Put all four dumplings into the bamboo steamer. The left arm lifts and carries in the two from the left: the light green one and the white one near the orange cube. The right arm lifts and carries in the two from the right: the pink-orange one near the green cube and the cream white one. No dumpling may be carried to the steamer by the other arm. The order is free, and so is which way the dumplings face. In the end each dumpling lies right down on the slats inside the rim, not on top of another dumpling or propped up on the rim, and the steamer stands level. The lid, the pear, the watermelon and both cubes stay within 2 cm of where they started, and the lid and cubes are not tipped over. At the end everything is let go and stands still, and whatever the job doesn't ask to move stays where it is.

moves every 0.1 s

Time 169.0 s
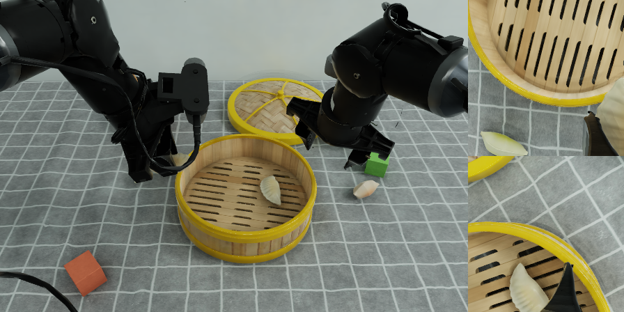C543 R535601354508594534583513446055 L478593340525595520514517402023

R527512500496518506500 L530515513492475497490
R526513500496518506500 L529526512490476499490
R522514499495517505500 L524535510490480502490
R518513499495514505500 L518537509490484503490
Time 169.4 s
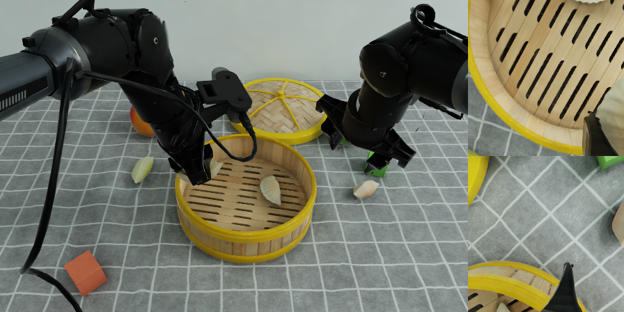C543 R544603356510595530570515430055 L488602342521597515537507407023

R513512498495511504500 L512535507492488503490
R510513497495508503500 L508527506494491502490
R509515496494508502500 L506522504495494502490
R509517495493508501500 L505518504496496502490
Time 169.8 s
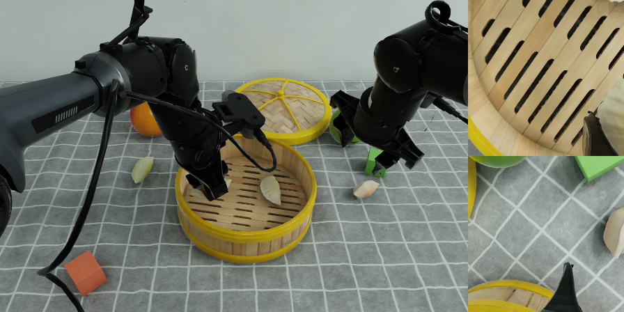C543 R548604356509596528562516423055 L490611344517598510545501411023

R508518495493508501500 L503516503497498502490
R507516496494507501500 L502515502497498501490
R505513497495506501500 L502512502
R504511497495505501500 L502511503498498501490
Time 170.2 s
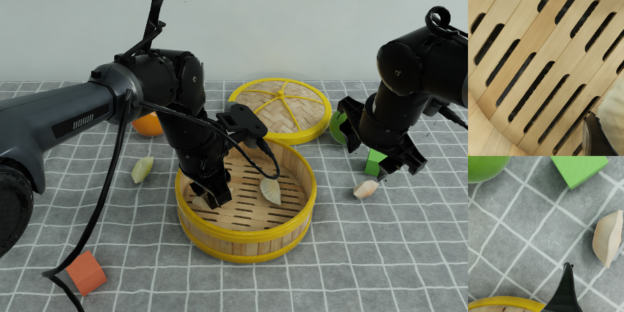C543 R551607356510597524556514419055 L491615343515599506546499411023

R502510497496503501500 L502507503
R502511496495503501500 L502507503
R502513497494503500500 L502508503
R502514497493504500500 L502508503499500501490
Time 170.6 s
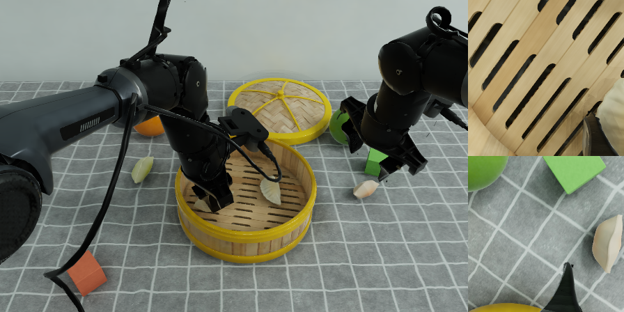C543 R552608357511597522554513417055 L491617343514599505547498412023

R501512496494503500500 L502507503
R500510495495502500500 L501504503
R499508496496501500500 L501502502
R499508496497501500500 L501501502
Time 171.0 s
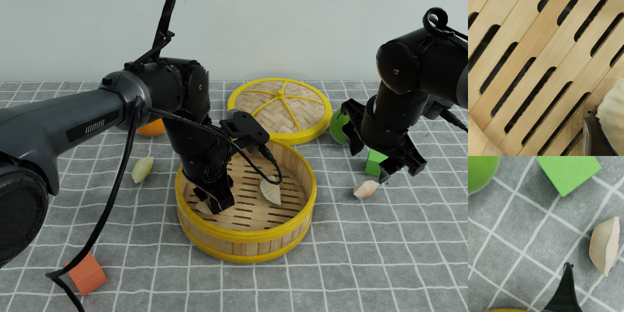C543 R552609357511597520553511416055 L491619344514599505546498411023

R499508496497501501500 L501501503
R499508496497500500500 L501501503
R499507496
R500506497
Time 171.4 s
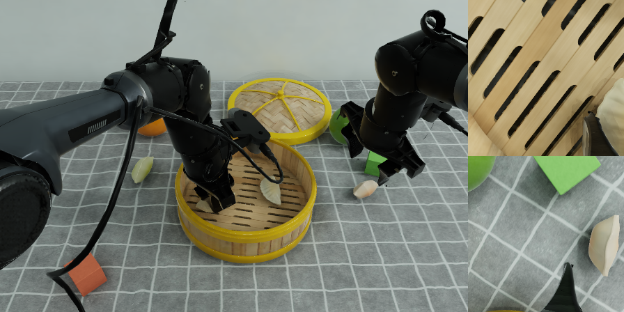C543 R552610356511598518552510415055 L492619344514599505547498412023

R500503498
R500501499
R500501499
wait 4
R500505500499501500500 L500499500500500500534
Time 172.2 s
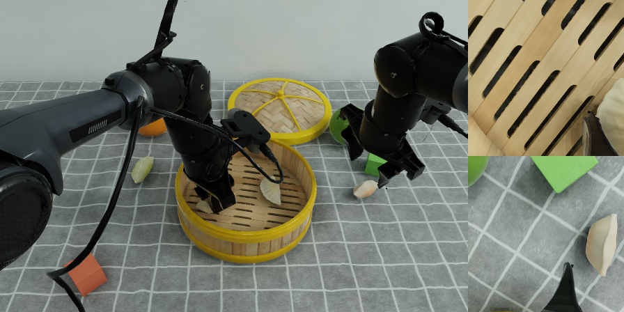C543 R552611356511598517552509415055 L492619344514599505547498412026

R501510500498503500500 L500499500500500500534
R502518501497505500500 L500498500500500500526
R502524502496507500500 L500497500500500500507
R502524503497507500500 L498486500502499499500
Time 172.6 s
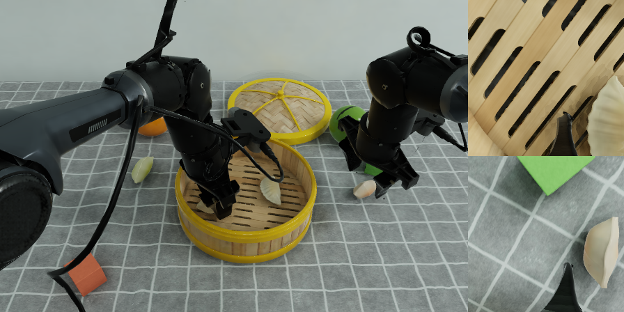C543 R553617355513598512549504413055 L492618344514599505547498412055

R502521505498507500500 L496476500503499498500
R501513506500505501500 L489465504506495496500
R501509506500503501500 L483459507507491495500
R500505507 L481464508507489494500
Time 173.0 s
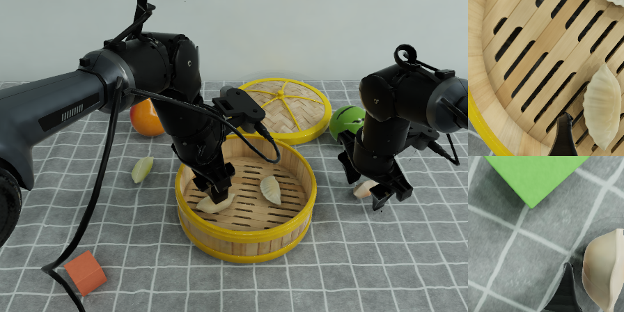C543 R553624355514599507545500411055 L489608345516598511551502414055

R499503507 L475471513507485493500
R499502507 L470477516507482492500
R499500507 L466484520507479491500
R499499507 L464489523507478491500
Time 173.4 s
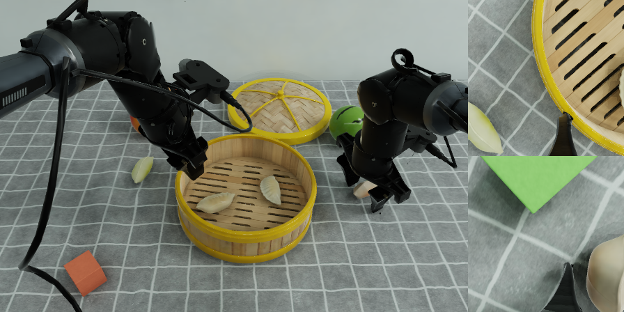C543 R553625355514599507545500410055 L479602350519596521566504425055

R499498506 L463496524505477491500
R499497506 L463500524504477492500
R499497506 L475500517503484494500
R499497506 L477504516502485495500
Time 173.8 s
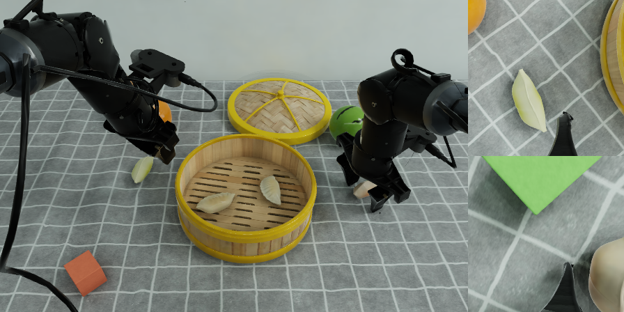C543 R553625356514599507544500410055 L468602357519594529581502442055

R499497505 L478507515501485495500
R500498503 L479510515500485495500
L480512513498486495500
L484512512498488496500
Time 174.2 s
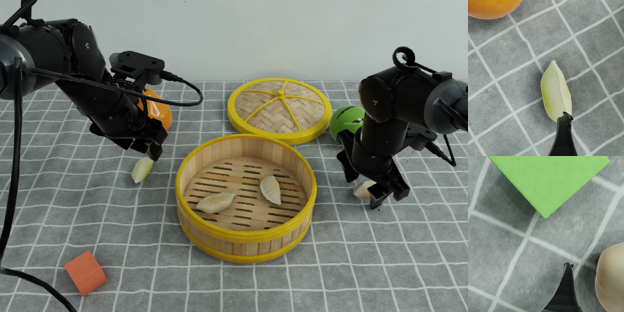C543 R553625357513599509544502410055 L462606361517594530589498454055

L488509511499490496500
L490505510500492497500
L491503509500493497500
L492502509500494498500
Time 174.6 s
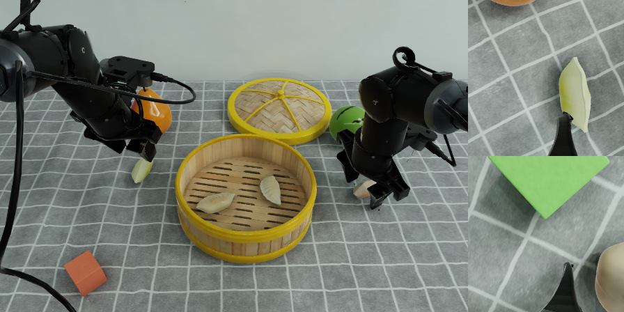C543 R553625357513599509544502410055 L459608363516594529592496461055

L494504508499494498500
L495505506498495498500
L494507505497495499500
L495505503497496499500
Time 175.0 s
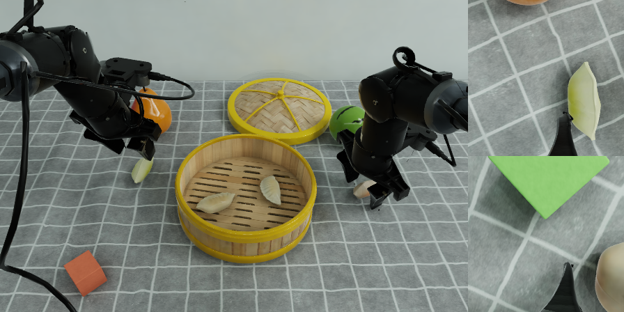C543 R553625357513599509544502410055 L458610364516595528594494466055

L496502502
L496500501
L496499502
L496499502
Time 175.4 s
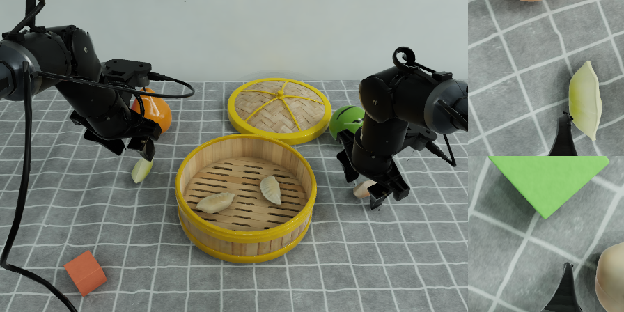C543 R553625357513599509544502410055 L458611365516595527594493467055

L496499501
L497500501
hold
hold
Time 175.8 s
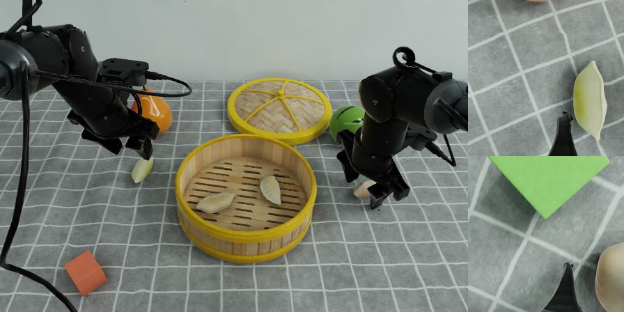C543 R553625357513599509544502410055 L457610365516595527594493468055

hold
hold
R500500500500501499460 L501506501
R500500500500501499460 L501512503
R500501499499500499460 L501520505501498500500
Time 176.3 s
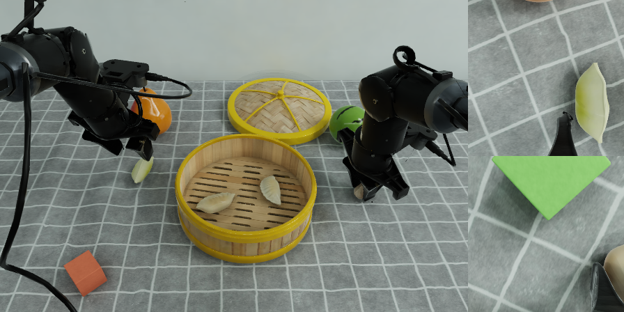C543 R553624357513599509543503410023 L457612365516595527595493468055

R500502498499500499477 L502526505
R500501499499499499478 L503526505
R500500499500499500478 L503524505501498500500
R497488498503498500490 L503519504
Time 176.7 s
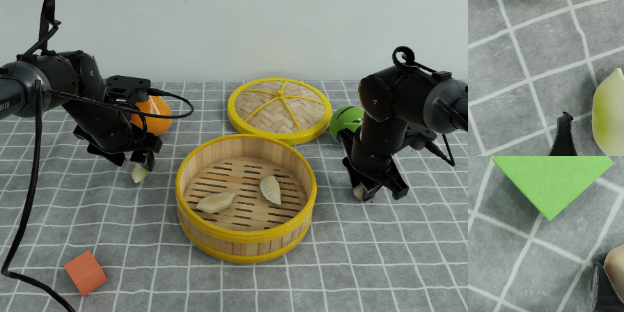C543 R553624357513599509543503410023 L456620367515595528595494471055

R494476497505496501490 L504516503
R488465493507490501490 L504512502
R482459492509484501490 L505509501
R484470493507485501490 L504506500
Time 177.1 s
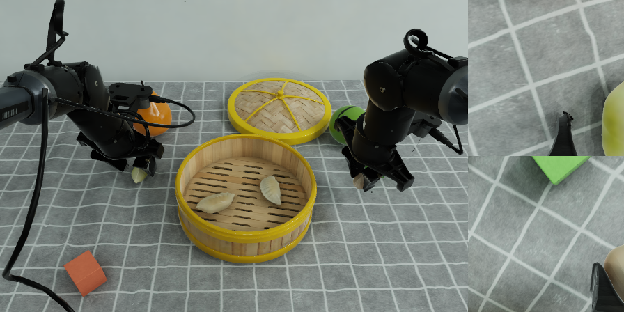C543 R550615355511598516551509414023 L456623368515595529596494472055

R482473492506483501490 L504504499
R479474490505480500490 L504503499
R474473488505477500490 L504503499
R469472487505475500490 L504503499
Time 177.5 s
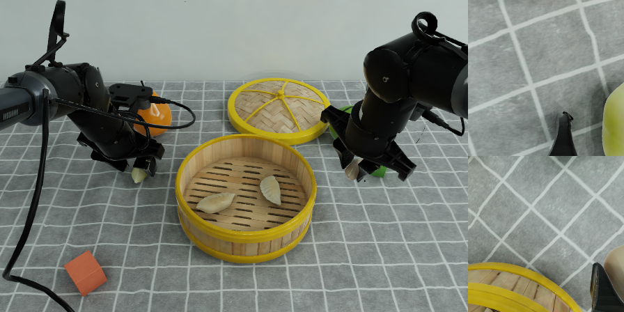C543 R543607352507597523568512428023 L457624368515595529596494472055

R468476486505475500490 L504503499
R468478485504475500490 L503502499
R468482485503475500490 L502501500
R468483485503475500490
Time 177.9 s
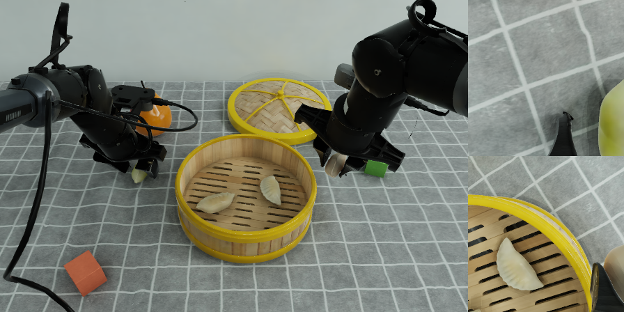C543 R534601348501596527585514449023 L457624368515595529596494471055

R468486486502475499490
R467487486502475499490
R467489486501475499490
R468493486500475498490
